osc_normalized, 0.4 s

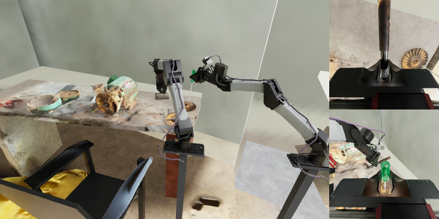R 437 296 240, 58 81 11, 81 -58 -1, 22. L 486 502 86, 50 -6 -86, 9 -99 12, 21. Camera -756 289 655, 86 14 -49, 16 -99 0

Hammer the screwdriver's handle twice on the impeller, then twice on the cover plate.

[0.000, 0.000, 0.000, 0.000, 0.000, 0.000, 1.00, 0.060, -0.048, 0.085, -0.175, -0.125, 0.254, 1.00]
